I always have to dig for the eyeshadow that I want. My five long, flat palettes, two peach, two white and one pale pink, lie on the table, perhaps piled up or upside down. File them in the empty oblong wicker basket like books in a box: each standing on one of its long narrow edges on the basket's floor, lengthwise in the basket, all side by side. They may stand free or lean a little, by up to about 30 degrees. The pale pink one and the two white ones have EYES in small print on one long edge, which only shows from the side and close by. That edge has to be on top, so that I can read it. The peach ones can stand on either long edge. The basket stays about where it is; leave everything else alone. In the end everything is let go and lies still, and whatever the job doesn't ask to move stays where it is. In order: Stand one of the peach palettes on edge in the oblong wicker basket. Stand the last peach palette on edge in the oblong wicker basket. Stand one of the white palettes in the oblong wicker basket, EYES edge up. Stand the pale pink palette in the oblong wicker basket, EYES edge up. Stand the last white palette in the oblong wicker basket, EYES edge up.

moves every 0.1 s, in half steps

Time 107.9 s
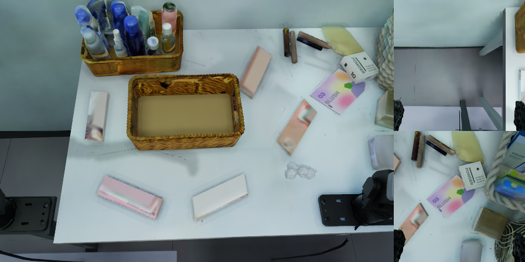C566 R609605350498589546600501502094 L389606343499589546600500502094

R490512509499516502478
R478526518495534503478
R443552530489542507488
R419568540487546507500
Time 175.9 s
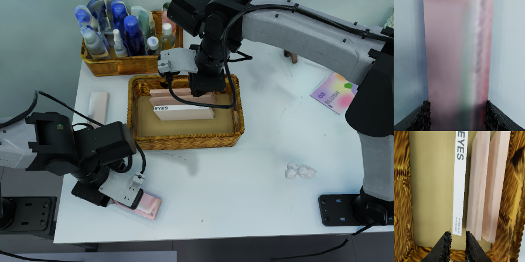C566 R505651339479598495492503600015 L461675288519597489462497408046

R489362431576482525500 L480390494464462505500
R474366436584484533540 L493382512455440501500
R468382446587486537540 L499386521448430498500
R460406446589486536527 L511402530444422499500
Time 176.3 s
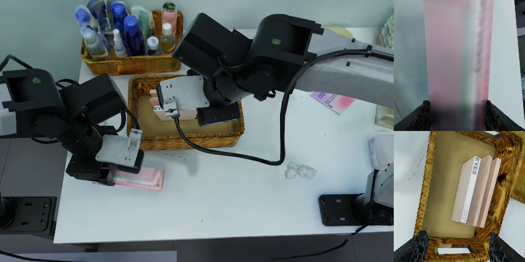C566 R505634320467590530476462589056 L463656294529593478490480403046

R451416442589486538507 L525412535442422499500
R447430441584484540500 L540430538443426501500
R447434443575482539500 L547444540447432500500
R452444454563486538500 L543456535455442501500
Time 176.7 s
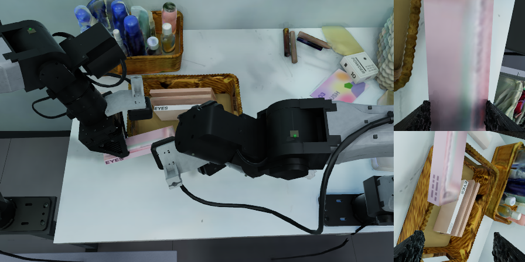C566 R500633306454572552466431564061 L470645304541586470524459412046

R455448459552488535500 L540462529463452501500
R467460467534490531500 L530472522473466500500
R476470469523492525500 L521480518481478498500
R484466483512496524500 L510488508487488499500
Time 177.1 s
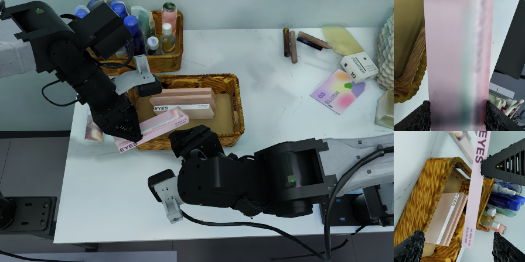C566 R497635299447561559463421548061 L475642309546583469537450422046

R486460493508500523500 L504490501490492500500
R488456501503502522500 L503492495492496500500
R490458500503502522500 L501492494494496499500
R492460500503502520500 L501494494494498499500
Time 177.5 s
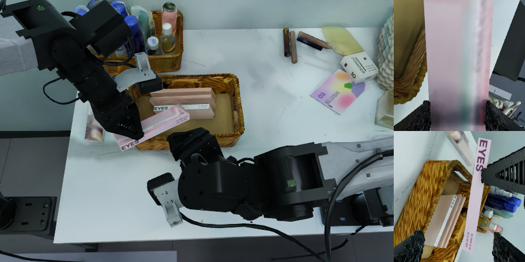C566 R496635299445559559464419546061 L476641310547583469539449423046

R492460500501502520500 L501494494494498499500
R494464499500502518500 L499494494
R493474498499502513500 L499496496
R495488497499502506500
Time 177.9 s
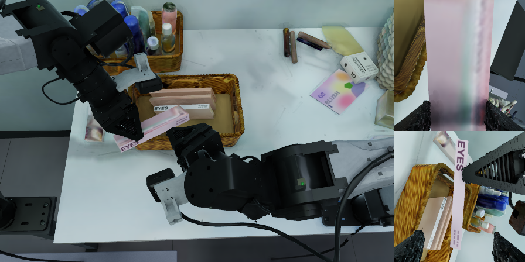C566 R495630299441554560470416546061 L476641309547582467539447425046

hold
hold
hold
hold
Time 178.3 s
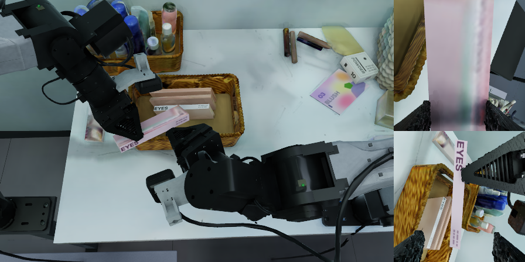C566 R495630299441554560471416546061 L476641309547582467539447425046

R491504504499498502500
R481506507497498505500
R471514517498496507500
R467526526497496505500
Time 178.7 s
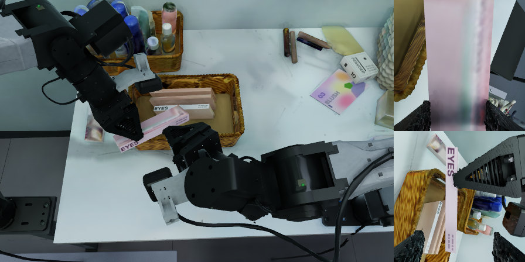C566 R494628299439551560475415546061 L476641309547582467539447425046

R463544536
R463560542499496494500
R466564539498494492500
R470560538498494492500
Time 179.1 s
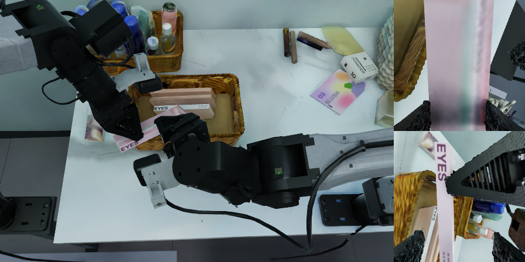C566 R489633306439550562478415547061 L476641309547582467539447425046

R477552532498492492500
R480550529498492492500
R485548524498494490500
R489548521498494490500
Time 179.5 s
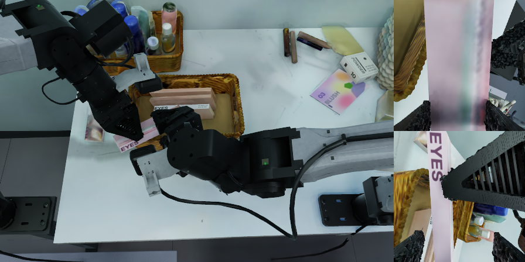C566 R487636311440550562478415547061 L476641309547582467539447425046

R493544512498494490500
R493536506498494490500
R495534503498494490500
R497534503498494490500
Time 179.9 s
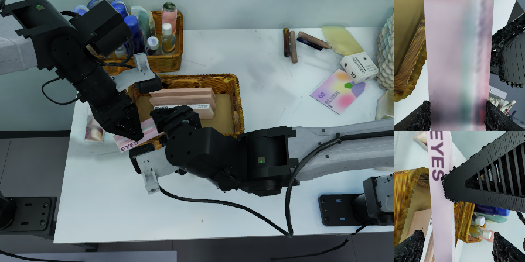C566 R487637312440550562478415548061 L476641309547582467539447425046

R497532503498494490500
R497532503498494490500
R497528503498494492500
R498520500499496494500
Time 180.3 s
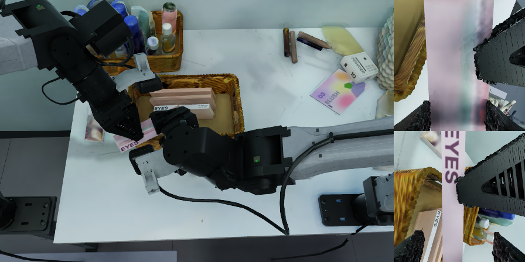C566 R486640312441553561474416548061 L476641309547582467539447425046

R500510500
hold
hold
hold
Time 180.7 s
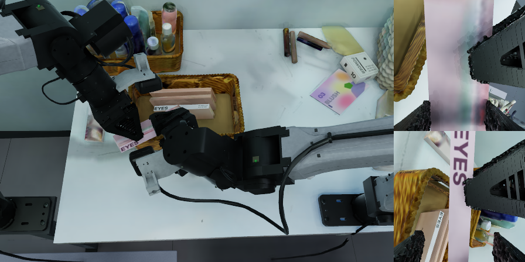C566 R486641312440553560473416548061 L476641309547582467539447425046

hold
hold
R500498502500500500460
R500498500500500500460
R500498500500500500466
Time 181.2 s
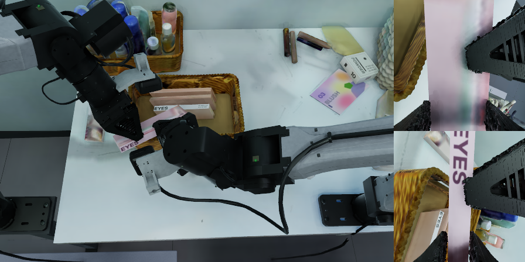C566 R486641312441553560473416548018 L476641309547582467539447425046

R500498500500500500487
R500498500500500500494
R502500500500500500495
R502500500500500500495
R502500500500500500504
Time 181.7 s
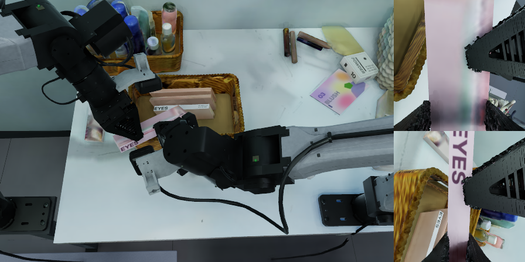C566 R486641312440553560473416548014 L476641309547582466539447425046

L500500502502500500526
L500500502502500500526
L500500500500500500517
R500496500
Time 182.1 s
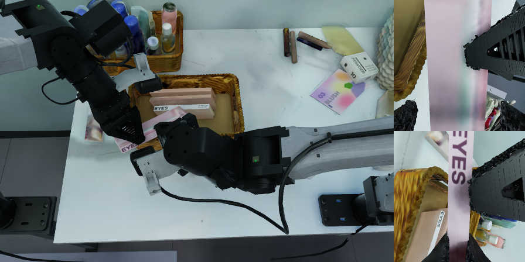C566 R486641312441554560473416548014 L476641309547582466539447425071

R498496499
R498496499
R498494499 L476482502498502507500
R498496500 L451462501495502512500
R521514495479504491500 L426446534503484520500
R545532491460508481500 L407444559508466527500
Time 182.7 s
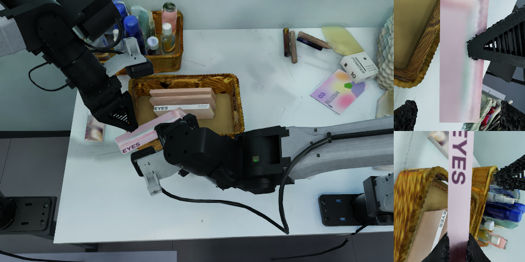C566 R488643312442557558470419551014 L471634314547583470545448427071

R567528494438516474500 L407484574518438533500
R578510500426522473500 L412522579525416537500
R578488506416528475500 L420564560524408541500
R580482506410532474500 L428590559524404541500
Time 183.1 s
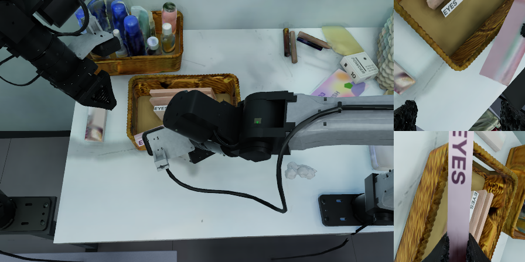C566 R496645316456580542470443577014 L458634323540591495575464445071

R572484509410532474500 L434600559526406541500
R564498511411530472500 L437598556530410540500
R552522510417526471500 L444588550529418536500
R545530508423522471500 L445580546531424534500
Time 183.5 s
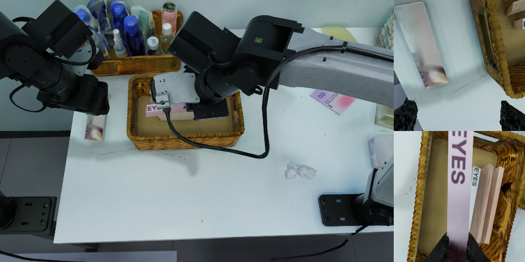C566 R501641326467593517483477596014 L449649326519597513596484478071

R534524504436518474500 L452570538525438529500
R526514504446516480500 L458564531523450527500
R517508504459512485500 L468554520516466523500
R512506505471510489500 L476554510510480522500
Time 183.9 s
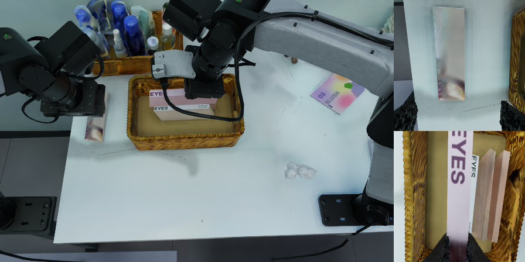C566 R501643333473596501491496600014 L445656329506597522600494499071

R513504495477506491500 L481544505504488518500
R515504484482504492500 L482536504504494516500
R517502477484502494500 L482526504505496513500
R513502478486502493500 L482526504505498513500
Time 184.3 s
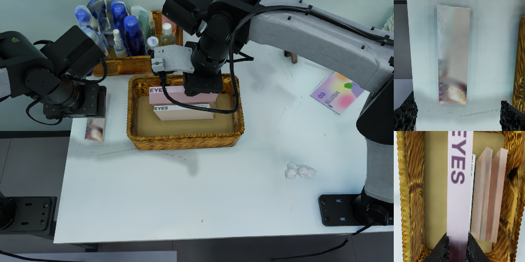C566 R501643334473596499492499600014 L445657329504597523600495502071

R511502479486502493500 L482526504503498514500
R514502480488502493500 L482526502503498514500
R510502483488502495500 L486522501503498512500
R509502487493502496500 L490514502504500509500
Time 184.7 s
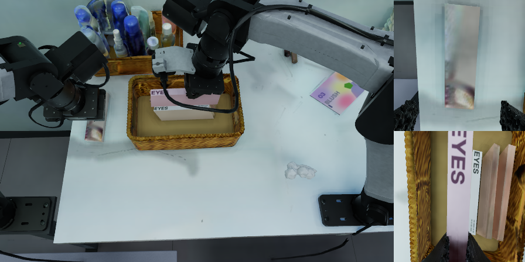C566 R502643332475597495493503600014 L443660329499597523600500503071

R506502492 L497504503
R503500497
hold
hold
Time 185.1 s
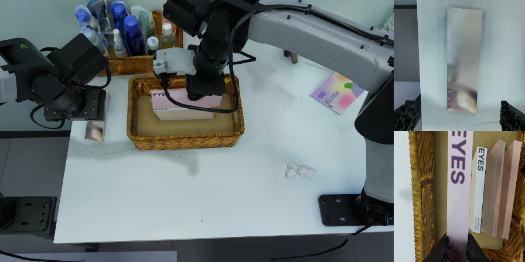C566 R503643331476597494494505600014 L443661329498597525600502503071

hold
hold
R498514500 L501512498498500499490
R498528500 L503522497498500499490
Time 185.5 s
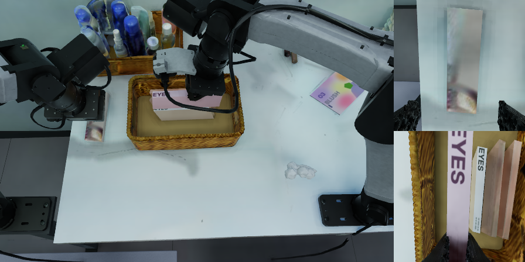C566 R503644331477597493494505600014 L443661329498597525600502503065

R500552498 L505540495498502499494
R499570496 L509550496
R492570500 L512552497
R485560506506498509500 L516548500
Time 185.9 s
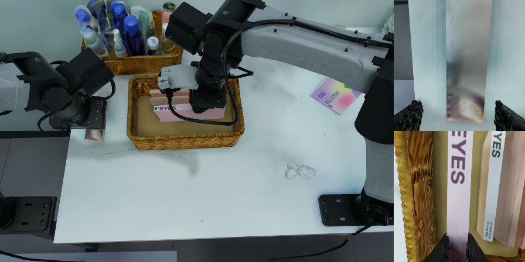C566 R506656330482598490495509599014 L442670328496597523600504502062

R480550509507498513500 L515540505503502495500
R481550509507498513500 L516536506503502495500
R483544506507498511500 L512532507503502495500
R483540506506498509500 L510528506
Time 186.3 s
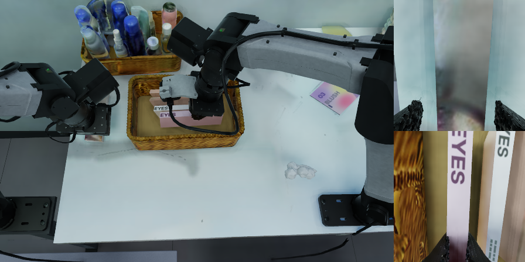C566 R506663330480598491495508600014 L443675328497597523600503501062

R483532506506498509500 L507516504
R487532505506498507500 L507506504
R492534502503498505500 L507500504
R492534500
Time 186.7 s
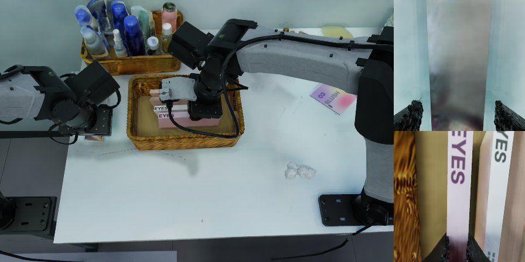C566 R505666331478597493494506600014 L444677328498597525600502501062

R494528499
R494522499
R496518499
R495516497
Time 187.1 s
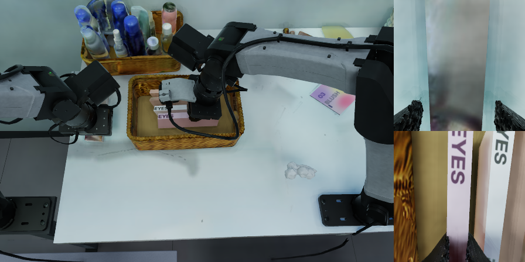C566 R504667331477597493494506600014 L444677329498597525600502501062

R497516497
R497516497
R498512499
R496508501
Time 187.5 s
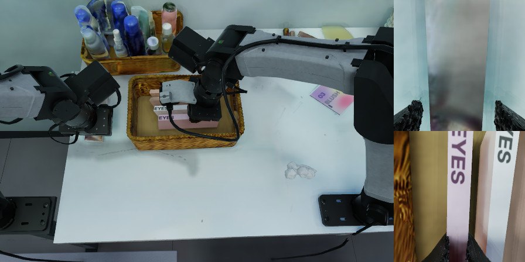C566 R504669331477597493494506600014 L444677329498597525600502501062

R496504501
hold
hold
hold
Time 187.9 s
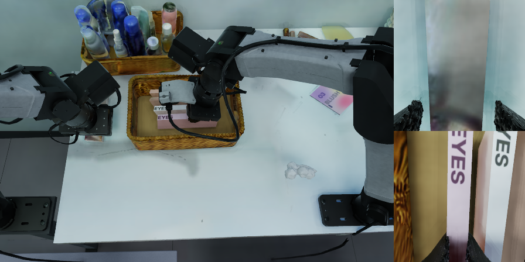C566 R504669331476597494494505600014 L444677329498597525600502501062

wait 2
R502504500
R502502500500500498514 L500500498500500500473
L500500498500500500473
L500500498500500500486
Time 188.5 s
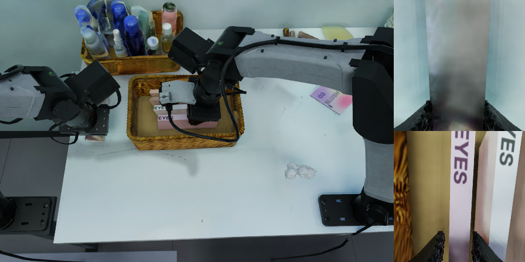C566 R504670331476597494494505600026 L444677328498597525600502501042

R502500500500500500491 L500500498500500500494
R502500500500500500491 L500500498500500500494
R502500500500500500494 L500500498500500500494
L500500498500500500504
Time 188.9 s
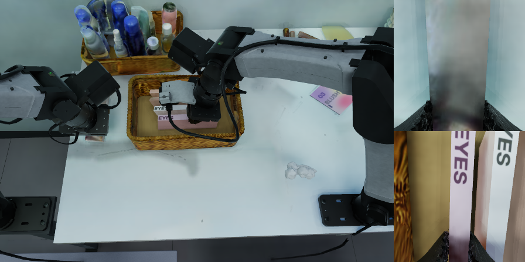C566 R504670331476597493494505600018 L444677328498597525600502501042

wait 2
R505490497500500498500 L487476489495502505500
R509480496499500496500 L474452479493506512500
R509470496 L475420471498524517500
R509458496499500496500 L478390468507540519500
R509442496497500495500 L485376464517560519500
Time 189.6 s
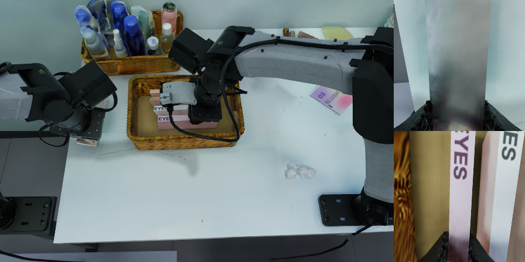C566 R505669331478597492494507600018 L443669323496597524599507487042

R511426495 L480378460524570523500
R512408489493502496500 L475388455525576527500
R515400478487504497500 L473392455525576529500
R497390464470512503500 L482392461529578526500
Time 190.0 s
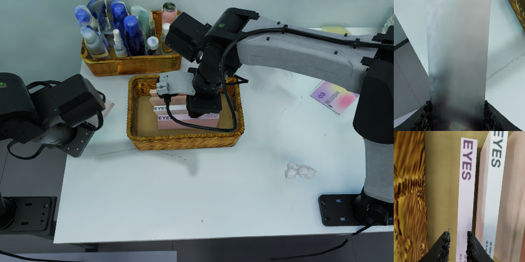C566 R503659330478597490494509599018 L443655313501594534585517450042

R482392449454520507500 L490394465530580524500
R470408445442526508540 L502404473532582521500
R468434446433530504540 L512412481534584521500
R473452449428530501525 L526426488533586519500
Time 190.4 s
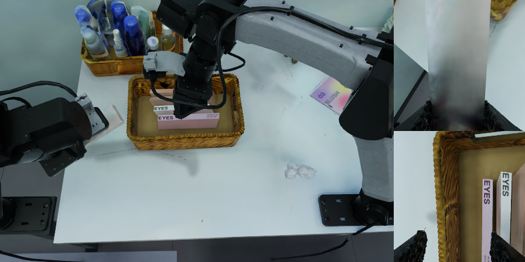C566 R495645325467590472501530595058 L446645306510590542552531420042

R474450451426530501505 L537432493535586516500
R470442452429530505500 L548442501536588514500
R465434455432530506500 L559446504535590510500
R465438457437526505500 L573452511536588504500
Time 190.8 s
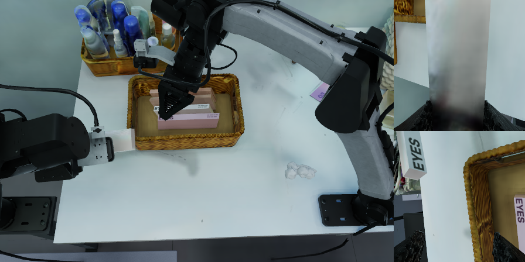C566 R488639321458577452511557581061 L451642303519588544507543410042

R464442463442524506500 L582458515535588502500
R472450470448522504500 L582468517531582501500
R477454473451520503500 L576480515527576502500
R479460480460516504500 L565492513521562501500
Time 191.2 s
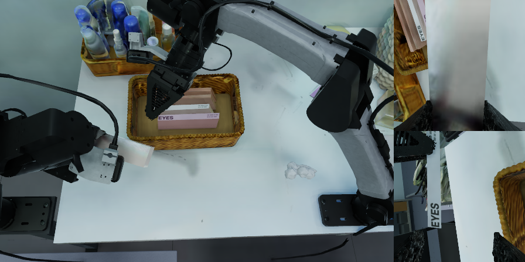C566 R484634317452564440517574565061 L459640304532584544470553421042

R478466487468514506500 L555496516515548501500
R484476492476510504500 L543494516510530498500
R488484495484508504500 L535492516507516494500
R495490495488504501500 L526488512504508491500
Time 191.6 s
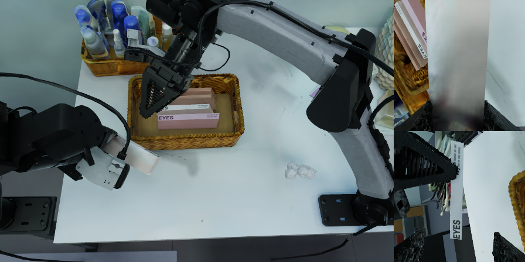C566 R482632315449558436519580557061 L463642305535584542455554429042

R497492497492504500500 L521486511502502489500
R497484497495502503500 L519484510502500489500
R498486499495502503500 L519484510499498488500
R499486496 L517484510500498490500
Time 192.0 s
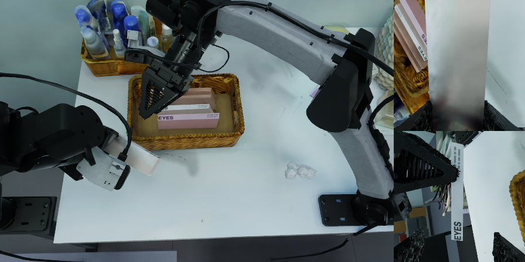C566 R482632315448557436520581556061 L463643305535584542453554430042

R500488498 L517484510499498488500
R501490498 L516484508500498490500
R502492500 L514486505500500492500
R502492501 L509488502501500494500
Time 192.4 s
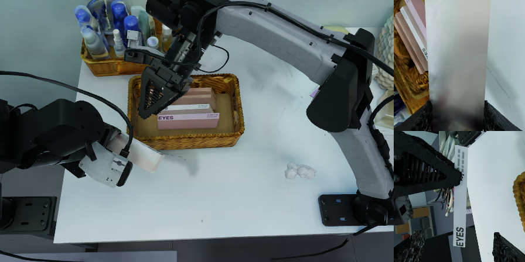C566 R482632315448555435520582554061 L465642306538583542456555429042

R502492501 L507490502
R502492501 L505490503
R502492501 L502492501
R502492501 L502492501
R502492500 L502492501
R502492500 L502492501
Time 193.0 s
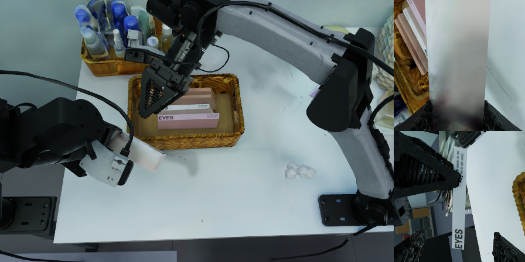C566 R482632315448555435520582553061 L465641306538582542456556429042

R502492500 L502494500
R502492500
R500494500
R500494498
R500494500
R500494500
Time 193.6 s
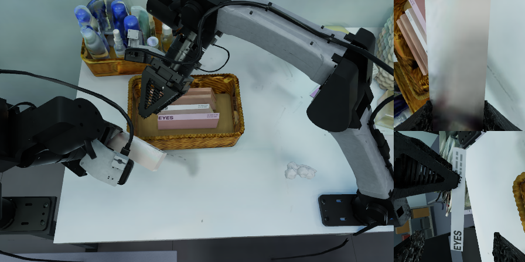C566 R482631315448555435520582554061 L466641306539582542457556430042

R500494500
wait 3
R491502498503500503500
R482508494505502505500
R477518481
